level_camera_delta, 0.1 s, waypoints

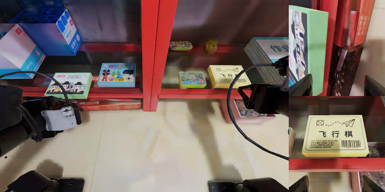R 316 296 202, 1 63 78, 100 0 -2, 60. L -270 355 171, 0 70 72, 12 71 -69, 60. Camera 375, 0 85 52, 100 0 0

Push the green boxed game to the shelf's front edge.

R500500501500500500499 L498507495497441441499
